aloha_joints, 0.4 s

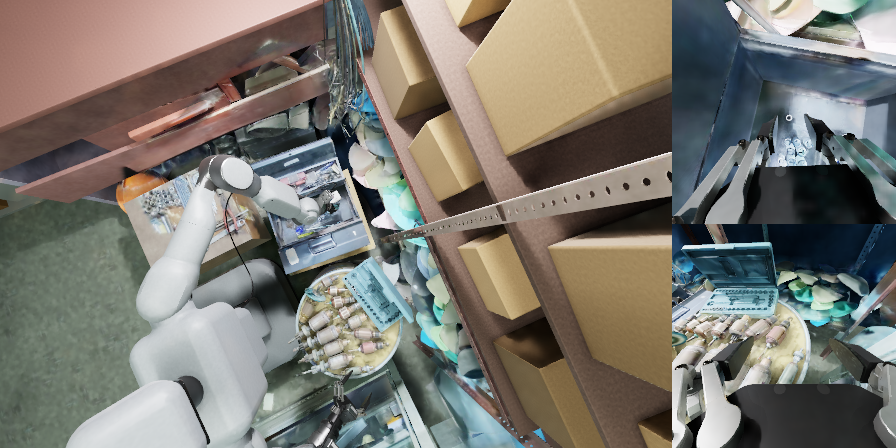R joints -115 79 72 134 20 -30 -40, 300 -323 133, 79 22 -58, 25 -97 -3, 100. L joints -15 -45 103 -83 -130 -4 -29, 516 328 -126, 41 7 -91, 18 -98 0, 37. Camera 427 138 1230, 3 7 -100, 90 -44 0
[-0.260, -0.787, 1.798, -1.451, -2.273, -0.061, -0.502, 0.37, -2.008, 1.372, 1.264, 2.346, 0.351, -0.527, -0.701, 1.00]

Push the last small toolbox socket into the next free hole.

[-0.252, -0.792, 1.797, -1.438, -2.272, -0.066, -0.498, 0.30, -2.008, 1.372, 1.264, 2.346, 0.351, -0.527, -0.701, 1.00]
